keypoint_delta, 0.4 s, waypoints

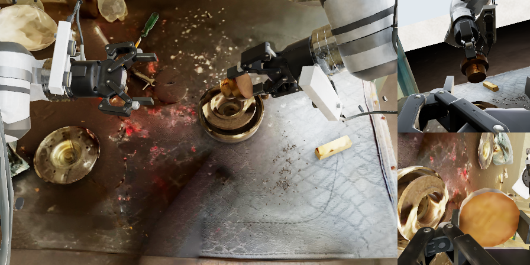R 19 664 501, -86 51 6, -51 -86 2, 70. L -149 628 499, 100 -1 -7, -7 26 -96, 89. Camera 852, -8 86 51, 100 10 0

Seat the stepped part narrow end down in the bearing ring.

R481486513522502496545584498 L436507506499500498500501498
